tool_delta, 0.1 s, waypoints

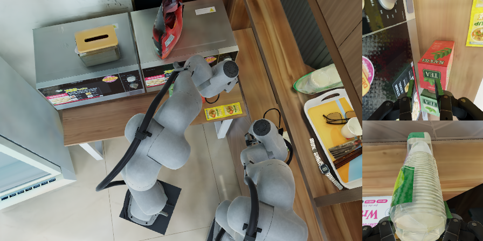R 450 1420 401, 42 90 9, -20 0 98, 64. L 124 1371 703, -21 92 33, 16 36 -92, 32. Camera 1589, 0 94 34, 100 0 0

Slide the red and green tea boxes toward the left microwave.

R504497506500501500460 L486506498497496497499
